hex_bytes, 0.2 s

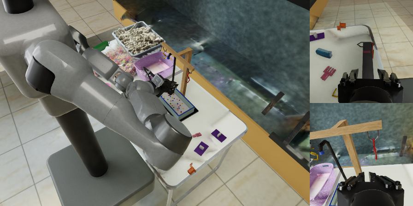R 110 793 775, 56 50 66, 67 19 -72, 15. L -72 1002 619, 33 71 -62, -88 0 -47, 55. Camera 1059, 0 77 63, 100 0 0

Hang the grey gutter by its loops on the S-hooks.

800800800800800800D5F80580D9068008008005EA
